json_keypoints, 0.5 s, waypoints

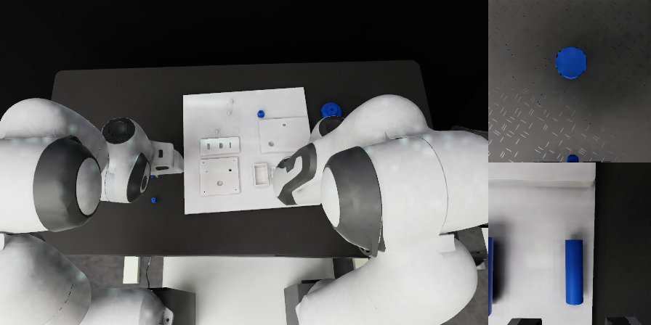R 347 -232 67, 0 0 -100, 6 -100 0, 33. L 370 222 54, -1 0 -100, 3 -100 0, 11. Camera 15 -39 1057, 35 0 -94, -4 -100 -1
{"right": {"points": [346.2, -231.6, 186.9, 345.1, -205.7, 66.8, 348.1, -258.3, 67.0]}, "left": {"points": [371.0, 221.2, 173.5, 370.8, 206.2, 53.4, 370.0, 237.3, 53.6]}}

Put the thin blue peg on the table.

{"right": {"points": [365.2, -231.5, 168.1, 363.8, -204.9, 48.0, 366.9, -258.8, 48.2]}, "left": {"points": [372.3, 221.1, 159.5, 371.5, 211.7, 39.5, 371.0, 231.7, 39.6]}}
